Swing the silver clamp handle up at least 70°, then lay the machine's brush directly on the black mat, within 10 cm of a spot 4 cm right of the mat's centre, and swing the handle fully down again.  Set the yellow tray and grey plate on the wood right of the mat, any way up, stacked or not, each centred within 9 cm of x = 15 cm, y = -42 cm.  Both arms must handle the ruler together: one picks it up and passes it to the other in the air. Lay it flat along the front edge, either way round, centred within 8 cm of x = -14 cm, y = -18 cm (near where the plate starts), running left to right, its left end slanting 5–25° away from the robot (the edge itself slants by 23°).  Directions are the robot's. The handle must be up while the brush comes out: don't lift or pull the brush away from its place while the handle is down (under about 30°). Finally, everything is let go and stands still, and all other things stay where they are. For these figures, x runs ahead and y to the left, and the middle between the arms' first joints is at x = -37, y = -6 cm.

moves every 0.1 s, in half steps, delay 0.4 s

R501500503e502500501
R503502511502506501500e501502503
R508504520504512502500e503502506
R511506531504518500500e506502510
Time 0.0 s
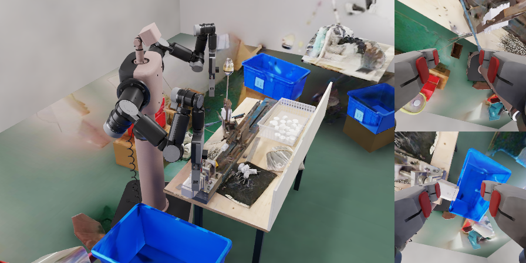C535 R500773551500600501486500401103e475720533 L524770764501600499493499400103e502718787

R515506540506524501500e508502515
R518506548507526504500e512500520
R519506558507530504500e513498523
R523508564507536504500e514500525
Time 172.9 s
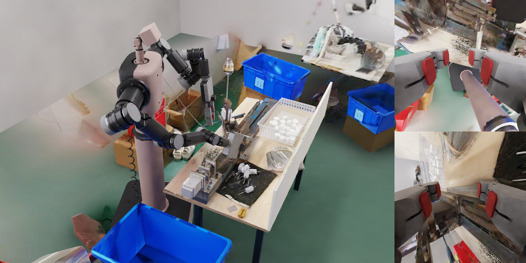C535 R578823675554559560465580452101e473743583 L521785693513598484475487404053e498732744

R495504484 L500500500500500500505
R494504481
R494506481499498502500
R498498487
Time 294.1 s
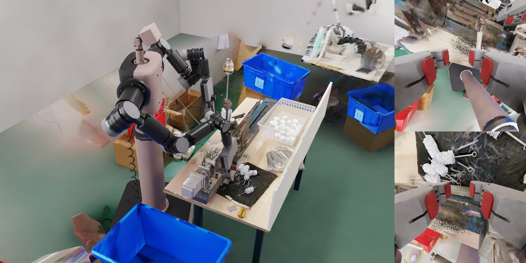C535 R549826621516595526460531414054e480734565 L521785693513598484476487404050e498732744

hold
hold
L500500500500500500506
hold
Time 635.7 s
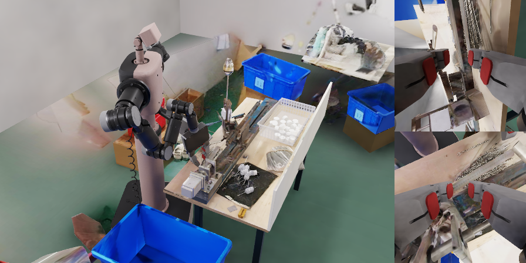C535 R505814633514597522579475557043e460757581 L519820688580525446491595530050e393755763

hold
hold
hold
hold
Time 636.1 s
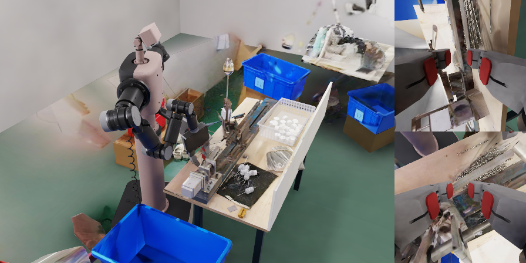C535 R505814633514597522579475557043e460757581 L519820688580525446491595530053e393755763

hold
L500500500500500500506
hold
hold
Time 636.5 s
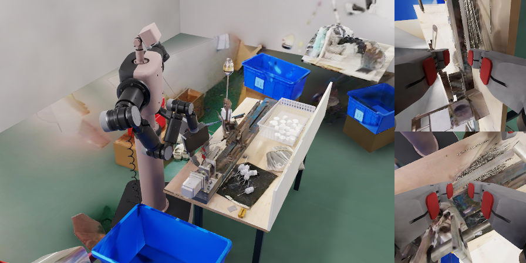C535 R505814633514597522579475557043e460757581 L519820688580525446491595530046e393755763

hold
hold
R500502500500500500495 L500500500500500500506
R500504500500500500495
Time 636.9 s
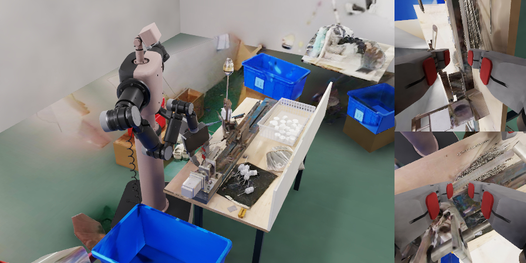C535 R505814633514597522579475557043e460757581 L519820688580525446491595530052e393755763

R502504501
R502506501
R500506500
R500504500 L500500500500500500507
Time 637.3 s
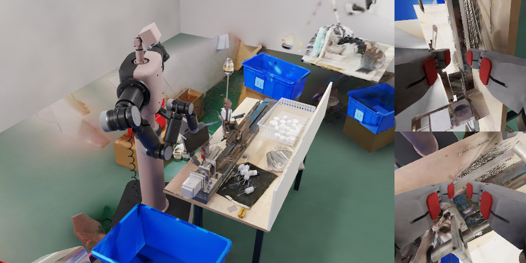C535 R506815633514597522579475557038e460757581 L519820688580525446491595530051e393755763

R500504500
R500506500e490504511
R502506501500500500493e490504511
R501504503502500501493
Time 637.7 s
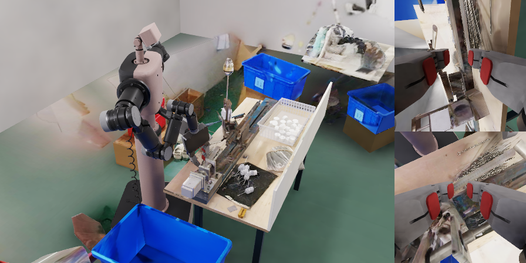C535 R506815634514597522579475557038e459757581 L519820688580525446491595530048e393755763

R500504500 L500500500500500500506
R500506500
R500506500
R500504500
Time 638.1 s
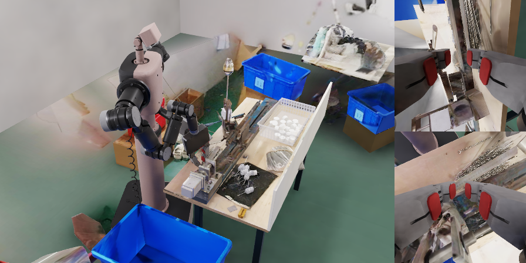C535 R506817633515597522579475557032e458758582 L519820688580525446491595530053e393755763

R500504500
R502504501 L500500500500500500505
R502506501500500500493
R500506500500500500493e493502510 L500500500500500500506
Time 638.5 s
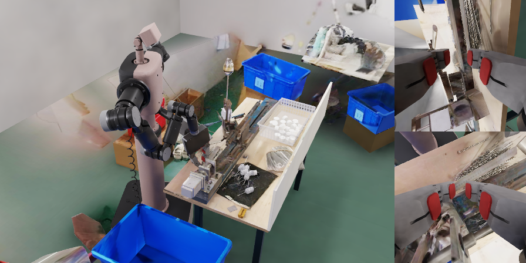C535 R506817634514596522579475557031e458758581 L519820688580525446491595530048e393755763

R500506500e493502510
R499504502
R500504500
R502504501
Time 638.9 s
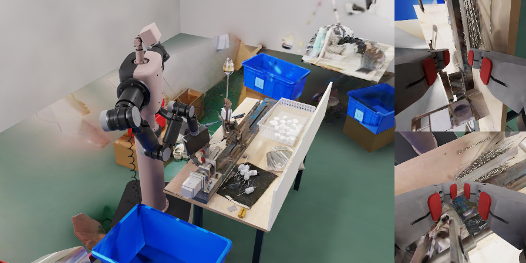C535 R507819633515596522578475557025e458759581 L519820688580525446491595530048e393755763

R499506502 L500500500500500500507
R499506502
R500504500500500500493
R500504500500500500493
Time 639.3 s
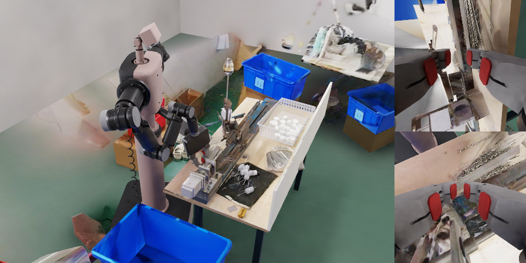C535 R506819634514596522579475557024e457759582 L519820688580525446491595530052e393755763

R502506501
R502506501 L500500500500500500506
R500504500
R500504500 L500500500500500500505
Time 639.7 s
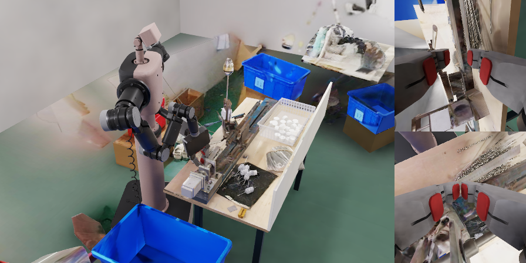C535 R506820634514596523579475556018e456759582 L519820688580525446491595530047e393755763

R500506500
R500506500
R500504500500500500492
R502504501500500500493e494500511
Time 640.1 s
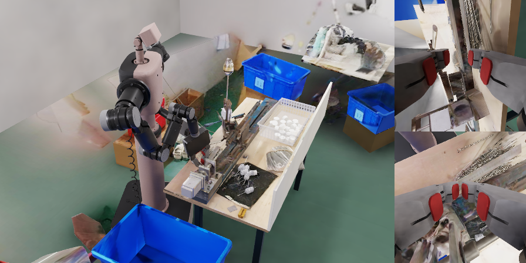C535 R507821634514596523579475557017e456760581 L519820688580525446491595530049e393755763

R502506501e494502511 L500500500500500500506
R499506502
R500504500
R500504500
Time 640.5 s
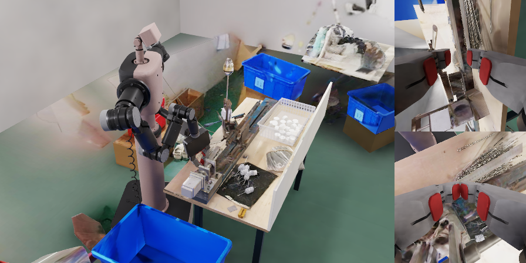C535 R507823634514597522578475557009e455760581 L519820688580525446491595530053e393755763

R502506501
R502506501 L500500500500500500506
R500504500
R500504500
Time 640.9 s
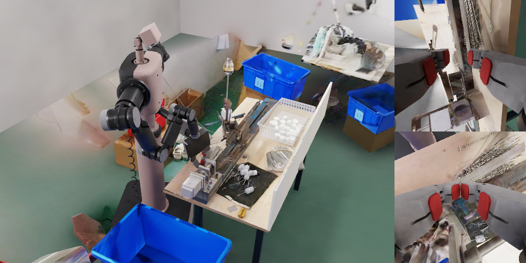C535 R507823634514596522579475557009e455760582 L519820688580525446491595530046e393755763

R500504500
R498506499
R500504500 L500500500500500500507
R500504500
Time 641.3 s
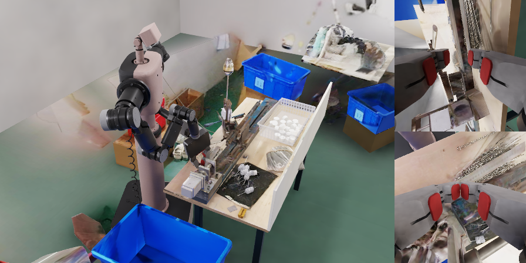C535 R507824635514596523579475557009e454761582 L519820688580525446491595530050e393755763

R500504500
R500506500
R500506500
L500500500500500500505
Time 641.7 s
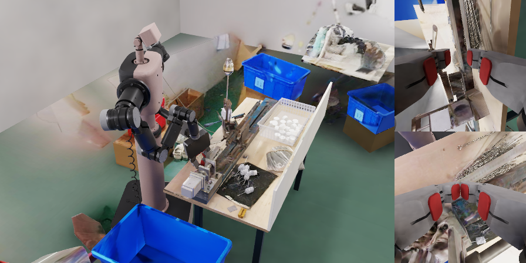C535 R507825635514596523579475557009e454761581 L519820688580525446491595530053e393755763

R500502500
R500504500 L500500500500500500506
R500506500e494502508
R500506500e493502510
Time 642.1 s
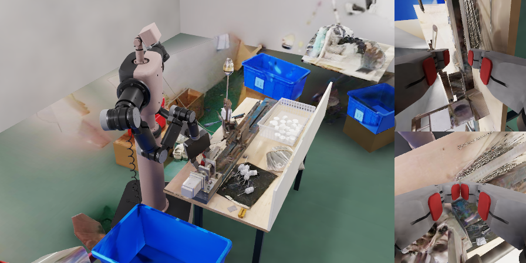C535 R507826635514596523579475557009e454761581 L519820688580525446491595530046e393755763

R499504502
R500504500
R500504500 L500500500500500500506
R500504500
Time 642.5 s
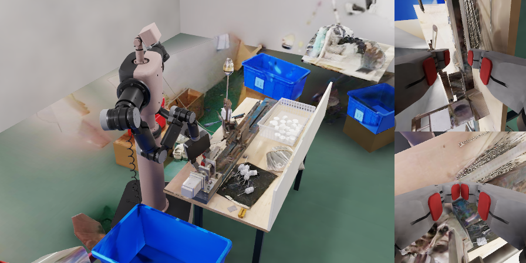C535 R507827634514596522579475557009e453761581 L519820688580525446491595530052e393755763

R500504500
R500504500
R499504502
R500506500 L500500500500500500507
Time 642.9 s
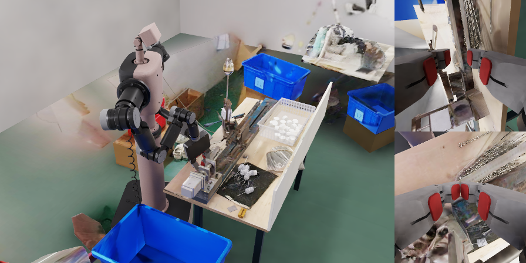C535 R507828634514596522579475557009e452762582 L519820688580525446491595530052e393755763

R500504500
R500504500
R500504500
R498504499
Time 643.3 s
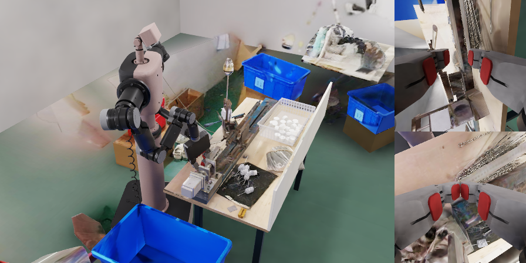C535 R507828635514596523579475557009e452762582 L519820688580525446491595530047e393755763

R500504500 L500500500500500500505
R500506500
R500504500
R500504500
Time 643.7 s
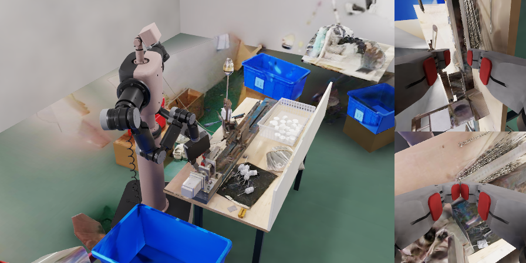C535 R507829635514596522579475557009e452762581 L519820688580525446491595530053e393755763

R500504500
R500504500 L500500500500500500507
R500504500
R500506500
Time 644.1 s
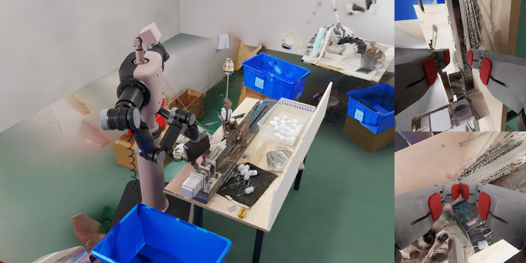C535 R507830635514596523579475557009e451762581 L519820688580525446491595530046e393755763

R500504500
R500504500e495500509
R500506500e494500511 L500500500500500500506
R498504499
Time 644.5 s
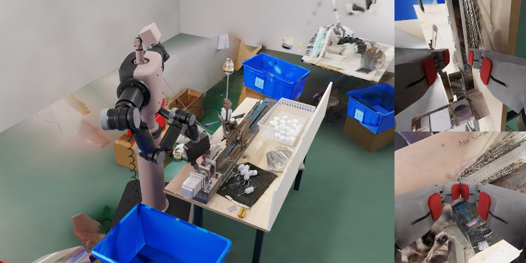C535 R507831635514596523579475557009e451763581 L519820688580525446491595530050e393755763

hold
hold
hold
L500500500500500500506
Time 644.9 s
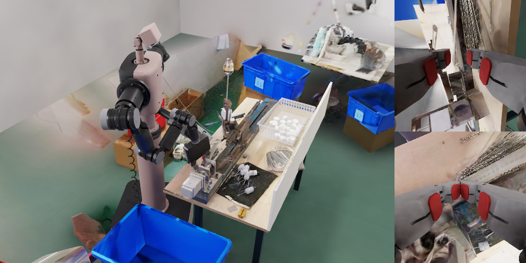C535 R507832634514596522579475557009e450763582 L519820688580525446491595530052e393755763

hold
L500500500500500500505
hold
hold
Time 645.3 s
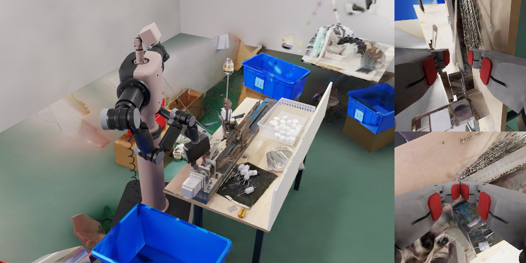C535 R507832634514596522579475557009e450763582 L519820688580525446491595530047e393755763

hold
hold
L500498500500500500505
L500500500
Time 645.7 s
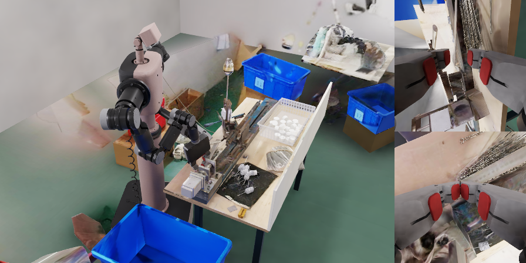C535 R507832634514596522579475557009e450763582 L519820688580525446491595530053e393755763

hold
hold
hold
L500500500500500500506
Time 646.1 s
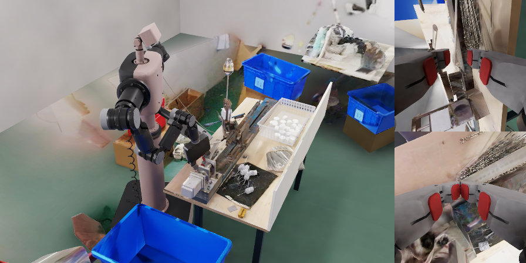C535 R507832634514596522579475557009e450763582 L519819688580525446491595530050e393755763

hold
hold
hold
hold
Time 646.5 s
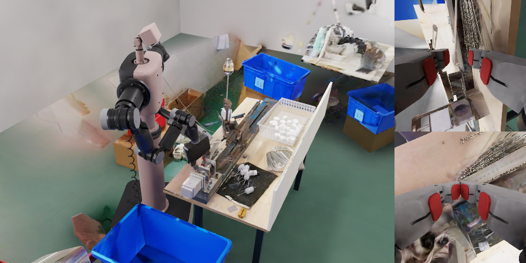C535 R507832634514596522579475557009e450763582 L519820688580525446491595530049e393755763

L500500500500500500505
hold
hold
hold
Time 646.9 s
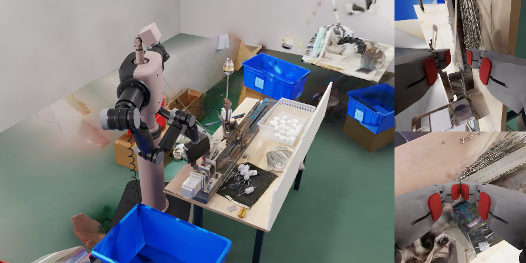C535 R507832634514596522579475557009e450763582 L519820688580525446491595530053e393755763

hold
L500500500500500500507
hold
hold
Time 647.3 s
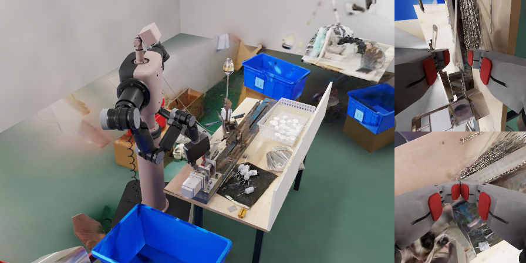C535 R507832634514596522579475557009e450763582 L519820688580525446491595530046e393755763

hold
hold
L500500500500500500506
hold
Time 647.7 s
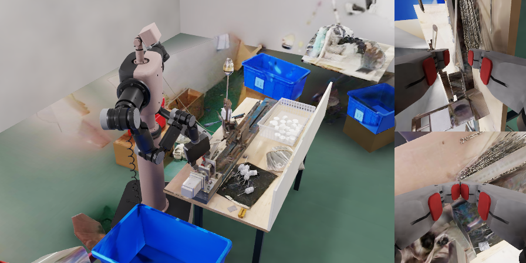C535 R507832634514596522579475557009e450763582 L519820688580525446491595530051e393755763

hold
hold
hold
hold
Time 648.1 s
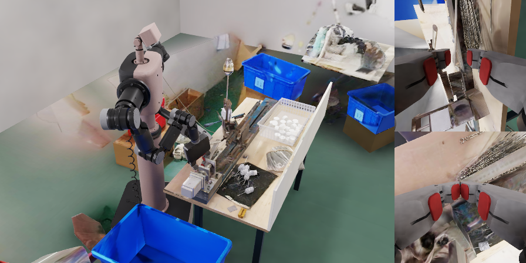C535 R507832634514596522579475557009e450763582 L519820688580525446491595530053e393755763

hold
L500500500500500500506
hold
hold
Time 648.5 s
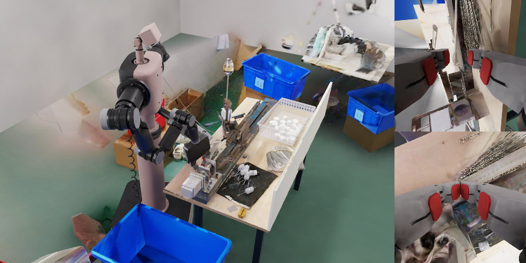C535 R507832634514596522579475557009e450763582 L519820688580525446491595530046e393755763

hold
hold
L500500500500500500507
hold
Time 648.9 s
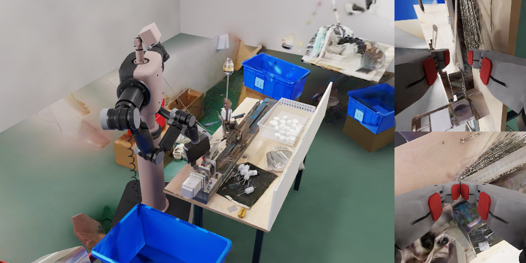C535 R507832634514596522579475557009e450763582 L519820688580525446491595530051e393755763

hold
hold
hold
L500500500500500500507
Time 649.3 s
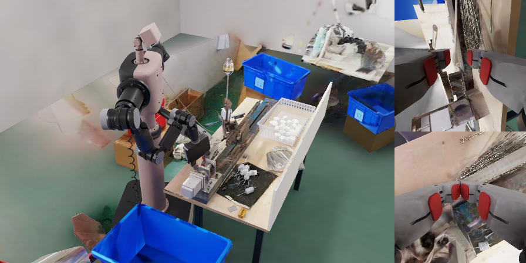C535 R507832634514596522579475557009e450763582 L519820688580525446491595530052e393755763

hold
hold
hold
hold
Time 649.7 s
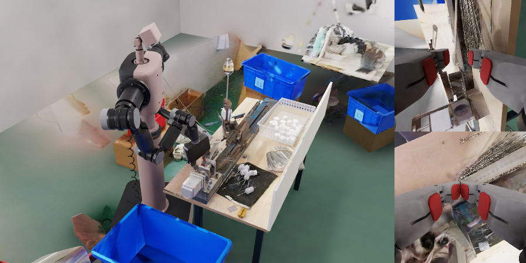C535 R507832634514596522579475557009e450763582 L519820688580525446491595530047e393755763

L500500500500500500505
hold
L500500500500500500506
hold
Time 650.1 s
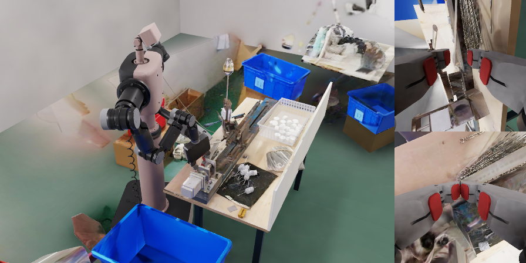C535 R507832634514596522579475557009e450763582 L519820688580525446491595530053e393755763

hold
hold
hold
L500500500500500500506
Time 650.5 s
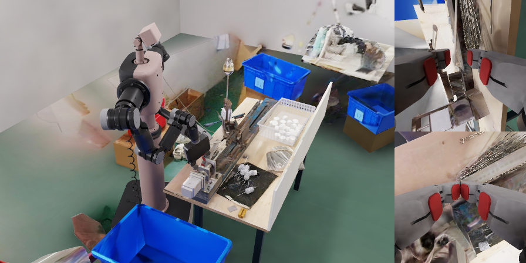C535 R507832634514596522579475557009e450763582 L519820688580525446491595530052e393755763

hold
hold
hold
hold
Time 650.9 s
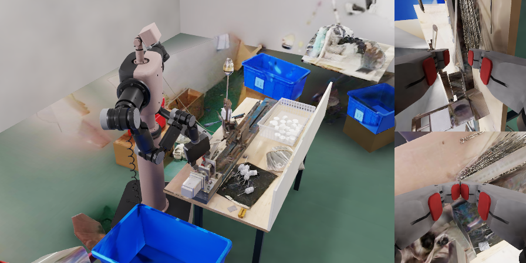C535 R507832634514596522579475557009e450763582 L519820688580525446491595530047e393755763

L500500500500500500507
hold
hold
hold
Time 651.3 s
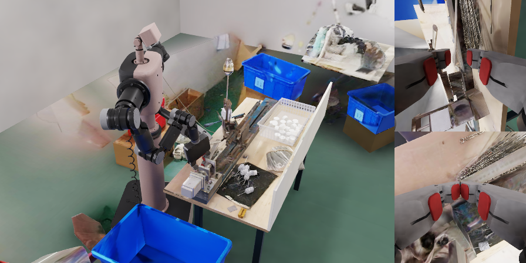C535 R507832634514596522579475557009e450763582 L519820688580525446491595530052e393755763

hold
L500500500500500500506
hold
hold
